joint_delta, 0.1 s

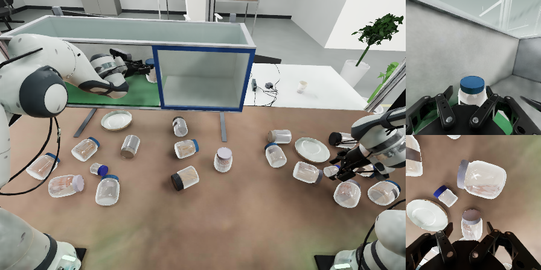R joints -14 -13 4 -164 44 152 64, 367 -561 112, 16 29 -94, -91 41 -3, 88. L joints -20 34 15 -88 -129 141 130, 860 337 352, 80 -59 -13, -59 -81 2, 87. Camera -144 34 822, 71 -1 -71, 2 -100 3

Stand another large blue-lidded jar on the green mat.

L508422503391512467523501
